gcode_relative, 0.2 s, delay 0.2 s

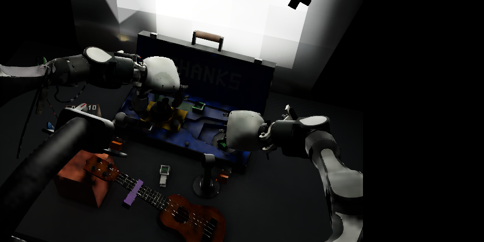R 554 -156 33, 3 0 -100, 7 100 0, 32, tips -48 -100 66, -48 -42 71, -30 -74 2, -42 -74 -12, -52 -71 -29. L 559 86 66, -9 -8 -99, 67 -75 0, 69, tips 7 -116 80, 8 -23 82, 18 -73 14, 36 -72 6, 55 -70 -2. Camera -148 -204 938, 60 20 -77, 31 -95 0

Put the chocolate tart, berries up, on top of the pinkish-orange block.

T1 G91 G1 X0.0 Y0.1 Z0.5 A0.0 B0.0 C0.0 S29.0
T2 G91 G1 X0.0 Y0.6 Z-0.9 A0.1 B0.0 C0.2 S29.1
T2 M100 (thumb) 1.0 4.7 -0.3
T2 M100 (index) 0.8 -4.2 -0.5
